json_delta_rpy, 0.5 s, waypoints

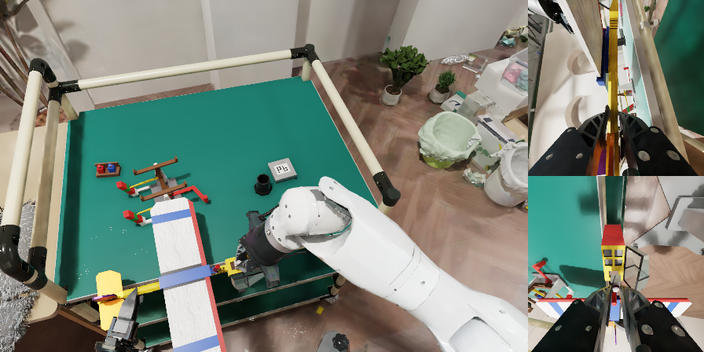R 448 -10 79, 11 50 -86, -99 -4 -16, 15. L 436 213 64, 92 -38 10, 16 13 -98, 15. Camera 183 14 767, 56 -15 -82, -24 -97 1

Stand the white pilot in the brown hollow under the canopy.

{"right": {"position": {"x": 5.1, "y": 4.1, "z": -6.9}, "rotation": {"roll": -0.1, "pitch": -0.1, "yaw": 0.1}, "grip": 0.00}, "left": {"position": {"x": 0.0, "y": 0.1, "z": 0.0}, "rotation": {"roll": 0.1, "pitch": 0.0, "yaw": 0.0}, "grip": 0.00}}
